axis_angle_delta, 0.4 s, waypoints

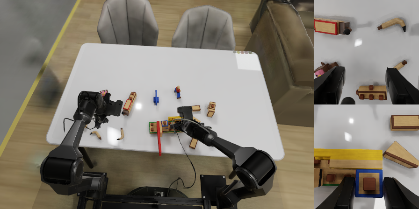R 304 -99 92, 48 4 -88, 12 -99 1, 31. L 295 272 169, 24 -1 -97, -96 17 -24, 47. Camera -101 13 960, 51 4 -86, 7 -100 0

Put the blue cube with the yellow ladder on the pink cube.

right position: 0.0 0.3 -0.4; rotation: 0.89 -0.22 0.41 0.9; gripper: 0.0
left position: 0.0 0.0 0.0; gripper: 4.8
